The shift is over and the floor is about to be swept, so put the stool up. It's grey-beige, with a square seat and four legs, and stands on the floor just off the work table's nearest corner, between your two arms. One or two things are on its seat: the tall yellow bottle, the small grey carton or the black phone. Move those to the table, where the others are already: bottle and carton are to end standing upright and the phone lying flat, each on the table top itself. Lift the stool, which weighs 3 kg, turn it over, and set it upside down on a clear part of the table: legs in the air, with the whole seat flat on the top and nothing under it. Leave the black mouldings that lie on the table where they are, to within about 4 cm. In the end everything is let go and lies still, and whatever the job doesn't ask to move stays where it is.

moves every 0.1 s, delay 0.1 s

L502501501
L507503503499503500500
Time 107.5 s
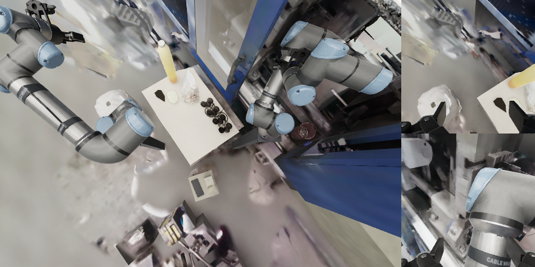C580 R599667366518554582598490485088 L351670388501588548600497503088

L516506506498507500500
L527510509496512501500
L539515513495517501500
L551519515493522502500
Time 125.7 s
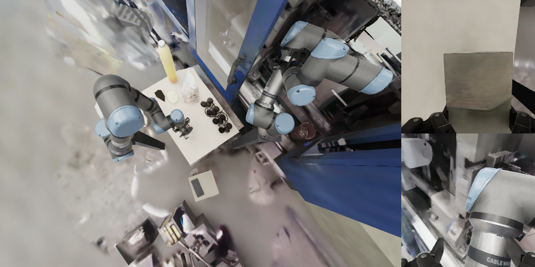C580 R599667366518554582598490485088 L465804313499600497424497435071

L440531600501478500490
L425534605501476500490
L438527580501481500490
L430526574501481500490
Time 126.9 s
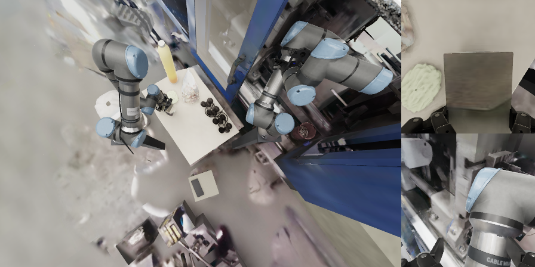C580 R599667366518554582598490485088 L424818359500600499456499410071

L498502500
L499502499
hold
hold
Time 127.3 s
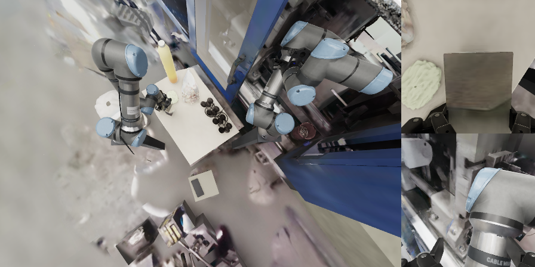C580 R599667366518554582598490485088 L424819359500600499457499410071

L500502499
L500502500
L500503500
L501503500
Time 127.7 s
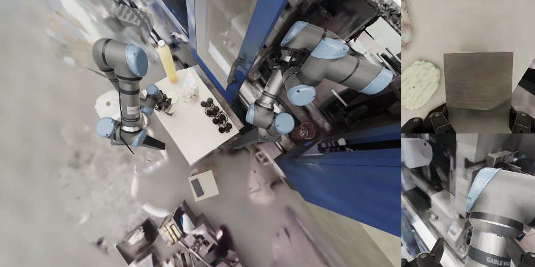C580 R599667366518554582598490485088 L423819358500600499457499410071

L501503501
L501502501
L501502501
L501503501
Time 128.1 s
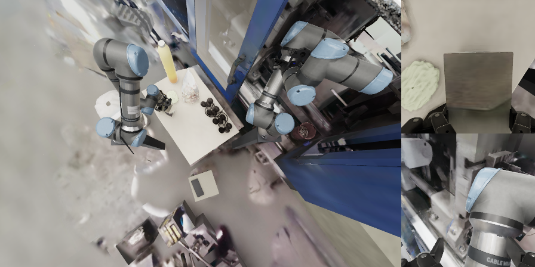C580 R599667366518554582598490485088 L423820358500600499457499410071

L501503501
L501503501
L501503501
L501502501
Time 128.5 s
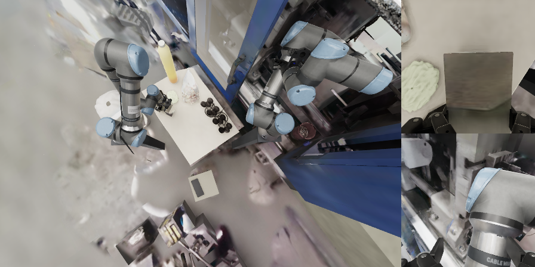C580 R599667366518554582598490485088 L423821358500600499457499410071

L501503501
L501503501
L501503501
L500503501
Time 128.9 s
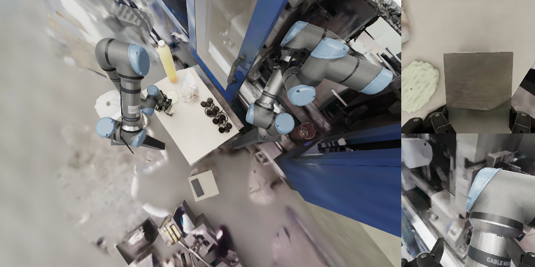C580 R599667366518554582598490485088 L423822358500600499457499410071

L500503501
L500503501
L501503501
L501503501
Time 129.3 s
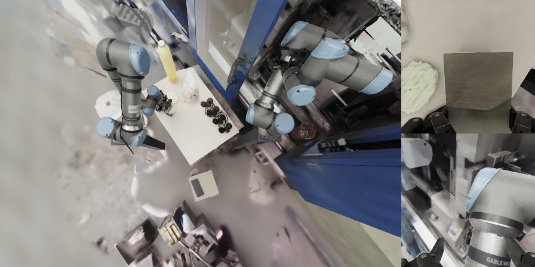C580 R599667366518554582598490485088 L423822358500600499457499410071

L501503501
L500500500
hold
hold
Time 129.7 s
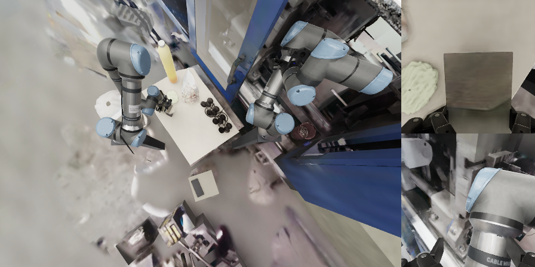C580 R599667366518554582598490485088 L423823358500600499457499410071

L500498500
L500497499
L500497499
L500497500500500500517
L500497501500500500517
L500498501500500500517
L500498501500500500517
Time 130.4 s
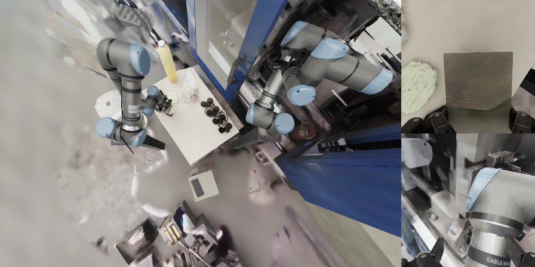C580 R599667366518554582598490485088 L423822358500600499457499410075

L500499501500500500512
hold
hold
hold
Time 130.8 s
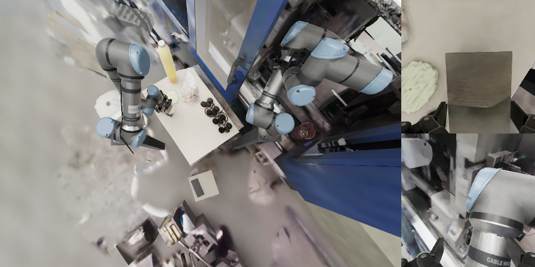C580 R599667366518554582598490485088 L423822358500600499457499410087

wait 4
L500481500
L500461499
L500437499
L500420499
L500433498
L500452498
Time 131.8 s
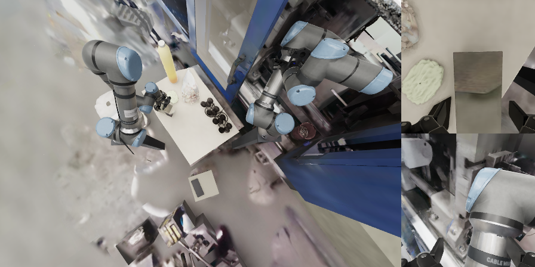C580 R599667366518554582598490485088 L424807359500600499457499410087

L500472497
L500486498
L500494498
L500497498
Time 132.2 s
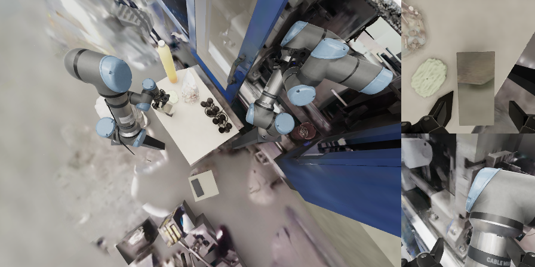C580 R599667366518554582598490485088 L423800358500600499457499410087

hold
hold
hold
hold
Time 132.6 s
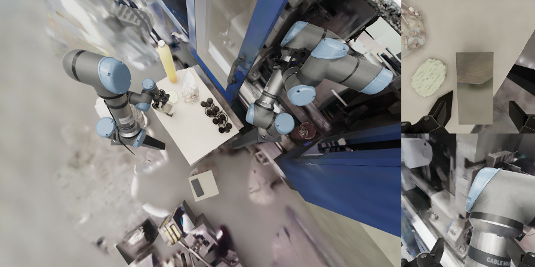C580 R599667366518554582598490485088 L423800358500600499457499410087

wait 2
L504503497499500499500
L515507485496500497500
L532513467491500493500
L551519444484500489500
L568523418476499486500
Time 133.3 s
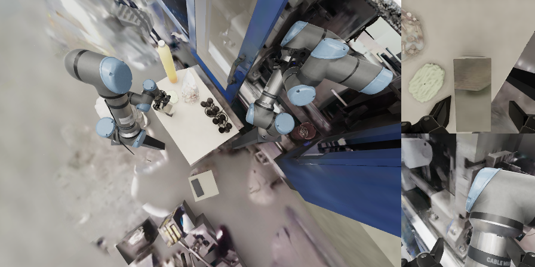C580 R599667366518554582598490485088 L428802353504600494457496410087

L580524391468498485500
L564518408473498488500
L566515389468496489500
L564509371463495491500
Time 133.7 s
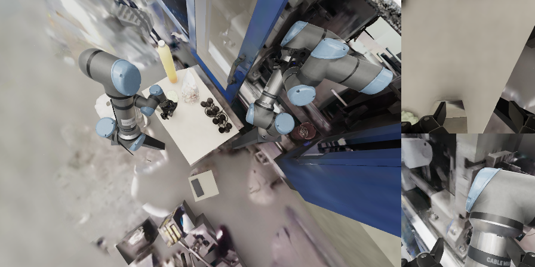C580 R599667366518554582598490485088 L446807330516595472456481412087

L549506394469495494500
L548501374463494497500
L542494360457492501500
L531493387465494502500
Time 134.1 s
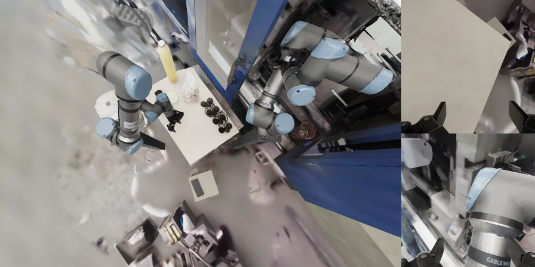C580 R599667366518554582598490485088 L459809301522581446459458419087

L526487374460493506500
L519482368457492510500
L513484395466493509500
L508481390463492513500
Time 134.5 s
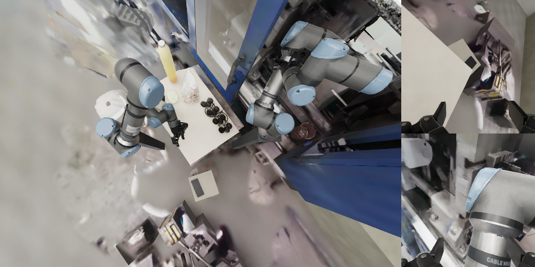C580 R599667366518554582598490485088 L466805270523560423466431436087

L502479392462492517500
L498478392461492521500
L494478398462492524500
L492481411466493524500
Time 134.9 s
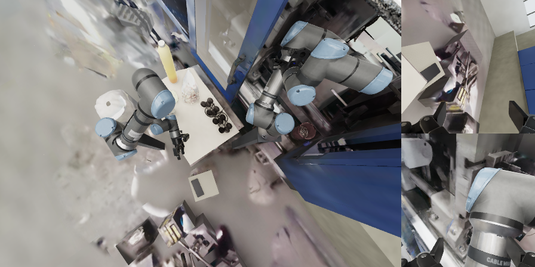C580 R599667366518554582598490485088 L466800244522537410480411459087

L491485429472494521500
L493489450480495517500
L495493469487497511500
L497496483493498507500
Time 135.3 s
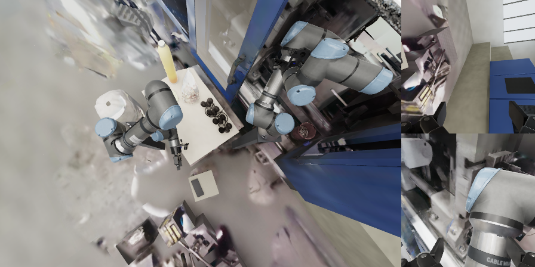C580 R599667366518554582598490485088 L464797228521520404497402479087

L499498492496499503500
L500499496
hold
hold
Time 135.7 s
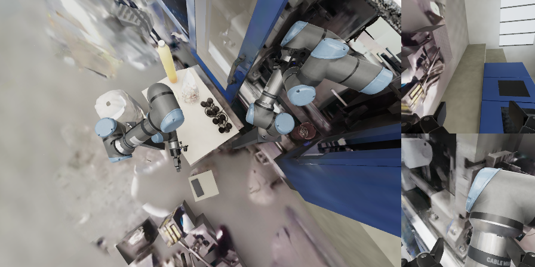C580 R599667366518554582598490485088 L464796226522517404500402482087

hold
L501501498499500502500
L500504491495498506500
L499510480489496513500
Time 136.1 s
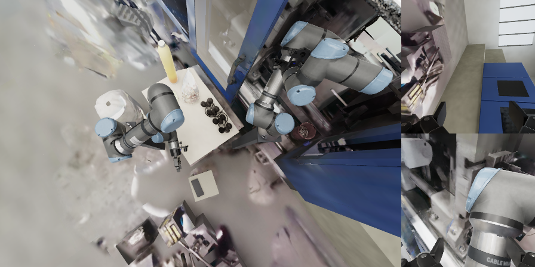C580 R599667366518554582598490485088 L464796225522516404501401483087

L498519468482493522500
L496530458475491531500
L492544451471488540500
L486561448469485548500
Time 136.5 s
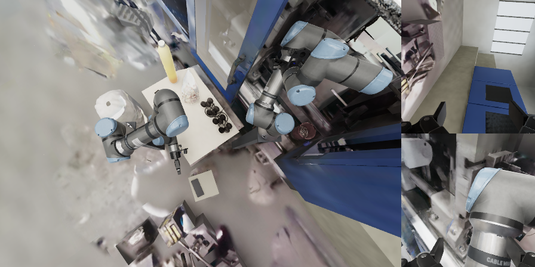C580 R599667366518554582598490485088 L464801217526505403521402500087

L478579449470483554500
L468596454472482558500
L457611461476481560500
L463590473483485546500
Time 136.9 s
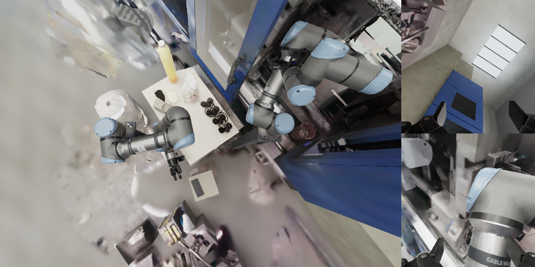C580 R599667366518554582598490485088 L459820205539495408559425529087

L455595480487485545500
L449596487491486542500
L444597493493486541500
L445590497495487536500
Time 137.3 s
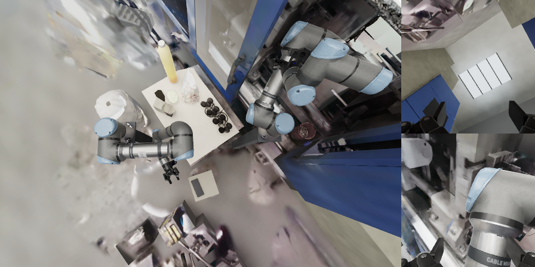C580 R599667366518554582598490485088 L448843200551502414577455545087

L454571501497490528500
L468547502499493518500
L480528502499496511500
L490514501500498506500
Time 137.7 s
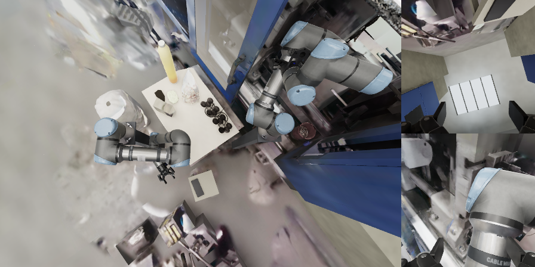C580 R599667366518554582598490485088 L437859200556512418581474552087

L495506500
L498502500
hold
hold
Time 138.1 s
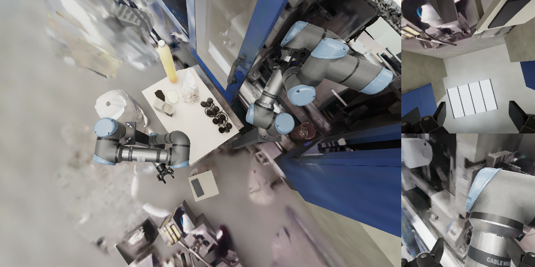C580 R599667366518554582598490485088 L436861200557514419582476553087

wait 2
L502503500
L506512501500498501500
L512527502500496502500
L520546503499493503500
L527564503499490505500
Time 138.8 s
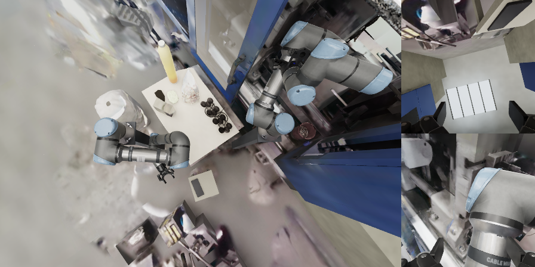C580 R599667366518554582598490485088 L438865200558514420581477554087

L533580504499487507500
L539593504499484508500
L542602505499482509500
L545608505498480509500
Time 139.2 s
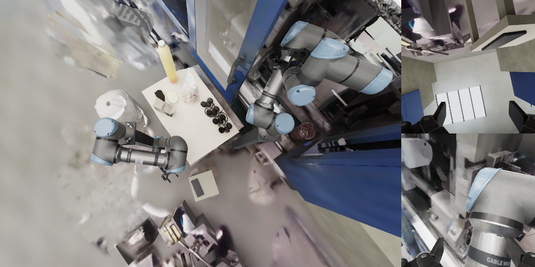C580 R599667366518554582598490485088 L446885201566517427575482563087

L545610504498479509500
L544608504497478508500
L541604504497477507500
L536597504496476506500
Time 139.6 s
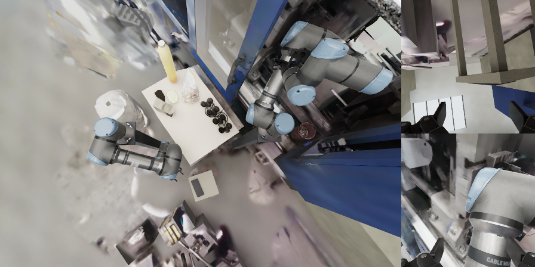C580 R599667366518554582598490485088 L457911202576522439564489576087

L531588504496477505500
L526578503495477505500
L520568503495479504500
L515557503495480503500
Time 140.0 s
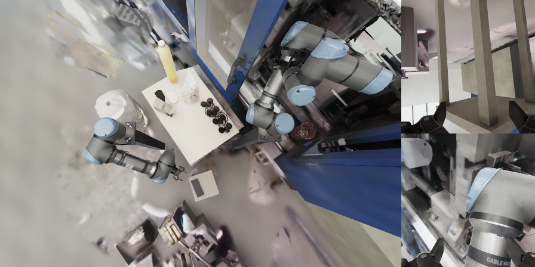C580 R599667366518554582598490485088 L465932203586523454548494587087

L510546504496482502500
L506536504496485501500
L503527503497488500500
L502518503498491500500
